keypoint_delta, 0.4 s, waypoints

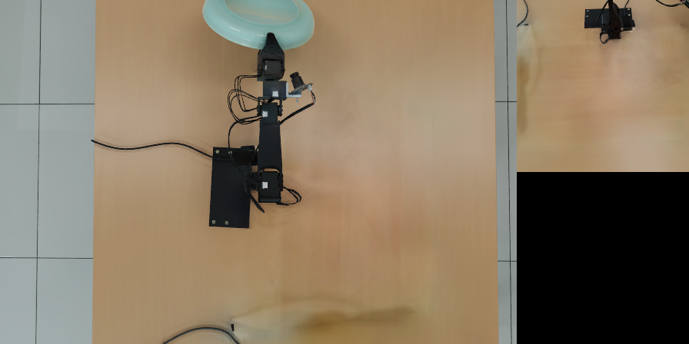R 4 530 202, 1 -9 100, 26 -96 -9, 6. Camera 706, -3 100 2, 100 3 0

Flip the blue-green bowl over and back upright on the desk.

R500486496485487499507516502
